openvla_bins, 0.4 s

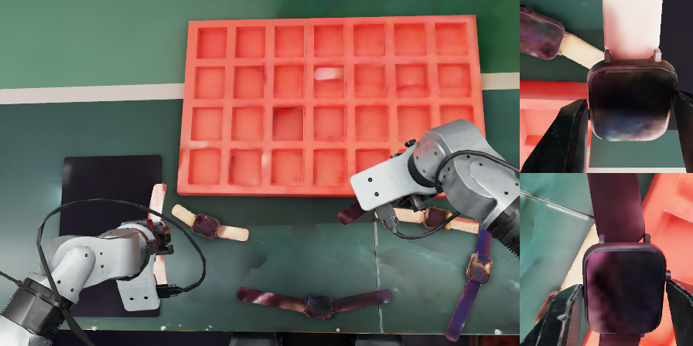R 193 24 711, -12 29 95, -35 -91 23, 35. L -164 96 757, 4 0 100, -100 8 4, 35. Camera 845, -9 -24 -97

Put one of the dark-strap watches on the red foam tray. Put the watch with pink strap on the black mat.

133 114 133 129 136 156 0 111 126 133 128 126 133 0
